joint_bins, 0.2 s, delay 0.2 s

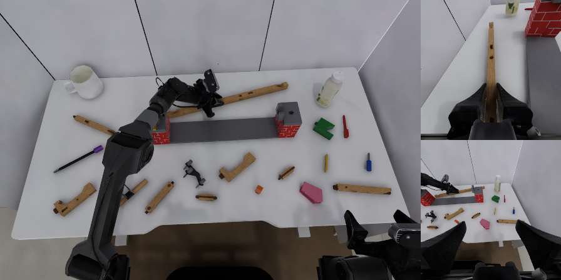R joints 10 0 -28 -6 63 6, 103 -312 249, 86 3 -51, 2 -100 -2, 100. L joints -17 153 -128 -52 47 89, 553 12 26, 28 -69 -67, -95 -29 -10, 18. Camera -5 23 834, 44 2 -90, 1 -100 -2

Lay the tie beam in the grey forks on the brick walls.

128 128 128 128 128 128 255 127 109 132 139 140 124 0
